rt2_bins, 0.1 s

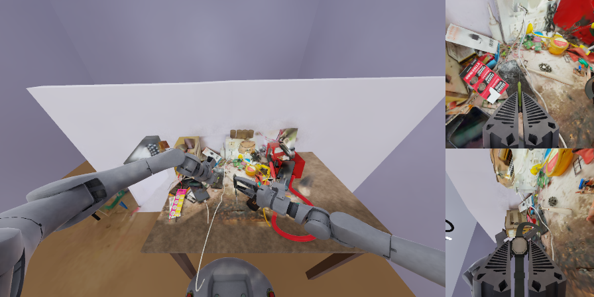R 470 -48 151, 62 77 -12, -10 -8 -99, 49. L 583 79 37, 46 -26 -85, -50 -87 -1, 7. Base. Camera 54 26 663, 82 0 -58, -1 -100 -2

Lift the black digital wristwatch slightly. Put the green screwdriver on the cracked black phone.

0 126 129 127 130 130 127 172 128 128 127 128 128 128 255 128 128 128
